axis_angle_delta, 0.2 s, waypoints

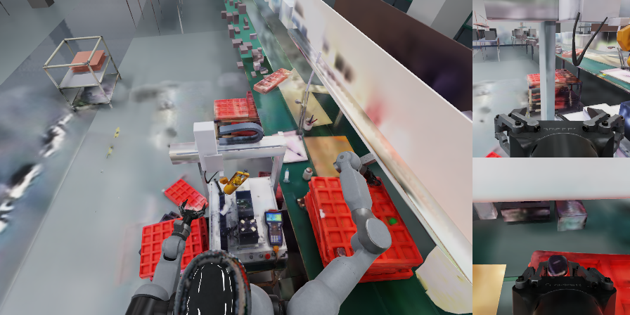R 606 -738 309, 6 -77 -64, -100 -8 1, 34. L 540 215 192, 95 -16 -26, -17 -99 0, 102. Camera -61 -50 1282, 64 4 -76, 3 -100 -2

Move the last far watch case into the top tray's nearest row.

right position: -4.4 1.1 1.6; rotation: -0.10 -0.09 0.99 8.1; gripper: 2.2
